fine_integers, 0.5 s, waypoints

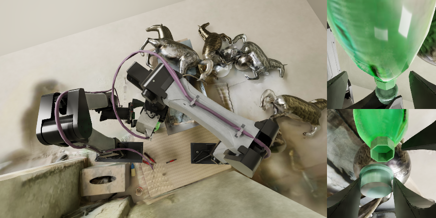R 197 41 413, -17 14 -97, 34 94 8, 34. L 176 91 336, 2 -96 -28, 100 4 -7, 67. Camera 73 10 962, 19 2 -98, 2 -100 -1
19714,4078,41289,-5026,-28966,-1685,3405,17564,9110,33584,13593,14807,-10942,6738

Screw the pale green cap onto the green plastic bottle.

19460,4653,40000,-5074,-29003,-1807,0,18182,6356,33970,12673,15454,-11537,6824
